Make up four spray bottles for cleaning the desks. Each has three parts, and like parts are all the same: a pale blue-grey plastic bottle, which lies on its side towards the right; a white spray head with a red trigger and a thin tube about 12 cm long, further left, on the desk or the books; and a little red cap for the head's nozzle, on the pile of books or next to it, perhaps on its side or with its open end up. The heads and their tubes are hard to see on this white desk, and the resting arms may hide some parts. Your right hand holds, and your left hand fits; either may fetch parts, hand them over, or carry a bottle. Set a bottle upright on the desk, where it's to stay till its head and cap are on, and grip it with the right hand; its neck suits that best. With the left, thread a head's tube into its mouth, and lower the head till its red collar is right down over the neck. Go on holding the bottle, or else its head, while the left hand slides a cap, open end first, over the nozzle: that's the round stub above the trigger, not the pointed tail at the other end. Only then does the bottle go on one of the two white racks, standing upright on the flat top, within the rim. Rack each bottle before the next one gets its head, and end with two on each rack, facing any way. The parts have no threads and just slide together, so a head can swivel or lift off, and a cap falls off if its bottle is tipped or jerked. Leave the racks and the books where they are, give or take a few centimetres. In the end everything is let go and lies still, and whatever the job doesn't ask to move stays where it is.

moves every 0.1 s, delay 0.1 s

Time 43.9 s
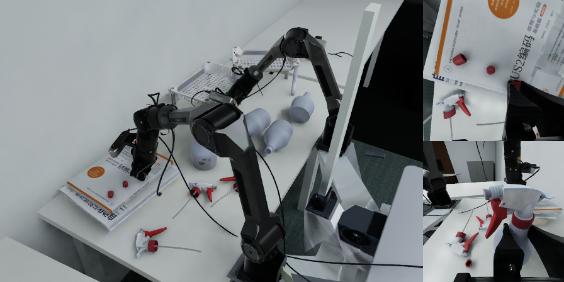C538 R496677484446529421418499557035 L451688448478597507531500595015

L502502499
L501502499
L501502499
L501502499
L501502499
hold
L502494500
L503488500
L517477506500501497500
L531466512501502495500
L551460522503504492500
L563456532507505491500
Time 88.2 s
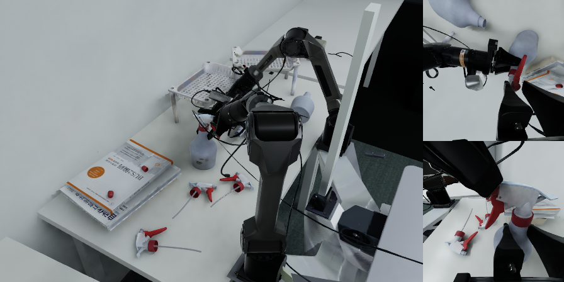C538 R496678485445529422418498557035 L505659481457563565449542425027

R501502498 L501490493
R501502498 L503488490
R501502498 L504491489
R501502498 L505495490
R501502498 L505498490
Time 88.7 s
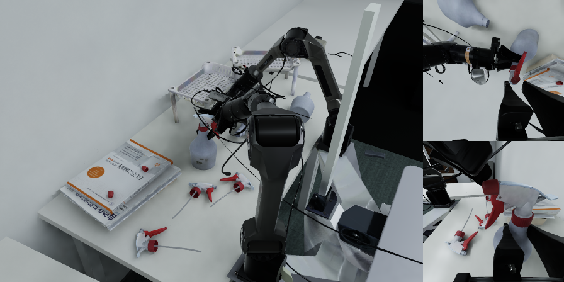C538 R496678485445529422418498557035 L507655479458561567448543427027

R501502498 L505499491
R501502498 L504498491
R501502498 L503499492
R501502499 L501500493
R501502499 L500500495
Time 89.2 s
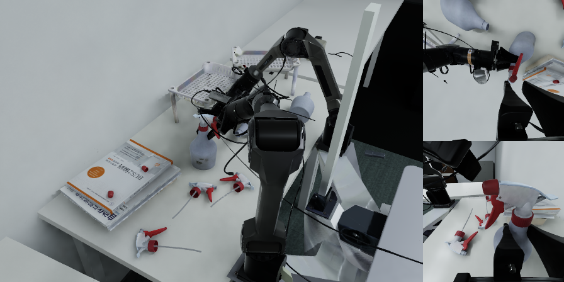C538 R496678485445529422418498557035 L509654477458562566447542427027

R501502499 L499501496
R501502498 L499501496
R501502498 L499501497
R501502498 L499501497
R501502498 L499501497
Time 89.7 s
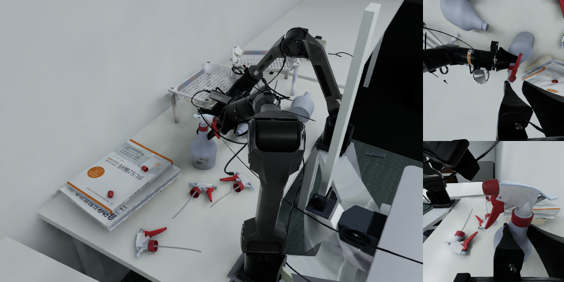C538 R496678485445529422418498557035 L509654476457562566447542426027

R501502498
R501502499
R501502499
R501502498
R501501498 L502500498499498498500
R501500499 L504499495499497497500
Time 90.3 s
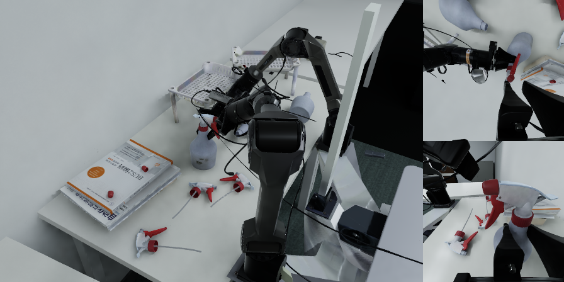C538 R496678485445529422418498557035 L509654475457563565449542425027

R500493500 L508507491497491490512
R498485501 L511513488497485483512
R494467505500504500490 L513524487495477476506
R489450510500508501490 L514533487492473473500
R483429517500513503490 L514539487490469474500
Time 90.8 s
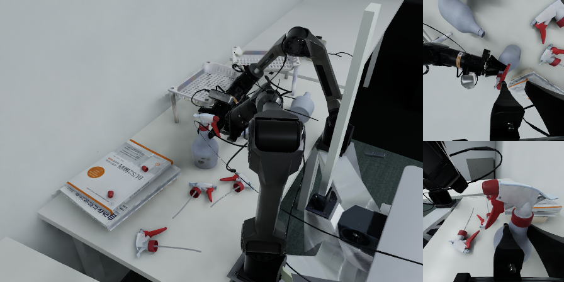C538 R496676487446535424419502559035 L514661470460576551478546414039

R479412522499516506490 L514541486489467475500
R480407528499519507490 L514541484488465478500
R483409531498522507490 L514540483487464480500
R488417535498523507490 L514540482485463482500
R491423537498524507490 L514540482484463484500
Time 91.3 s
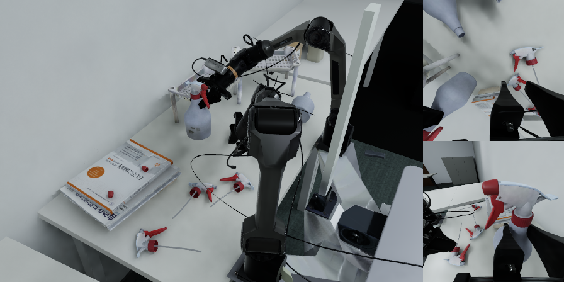C538 R489650499427536443439501579035 L521678462470594518534529410039

R495433540499523507490 L512539482484464487500
R498439542499523507490 L511537482484465490500
R501448546499523508490 L508527487488474494500
R503455550499523508490 L505518492492482496500
R506462552500521507490 L501509497496490498500
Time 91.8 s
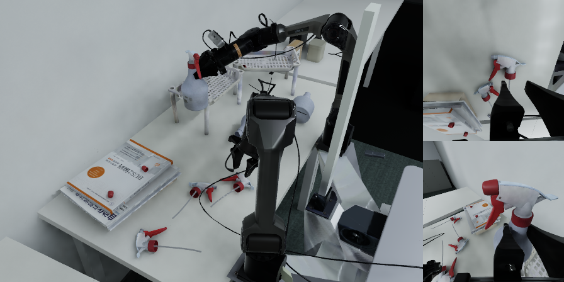C538 R487636518411536471469500595035 L526691455481597489570506429039

R508468553500519507490 L499504500498495499500
R509472550500516507490 L498502501
R509475546501513507490 L497502502
R508479538501510507490 L497502502
R506484533501507506490 L497502502
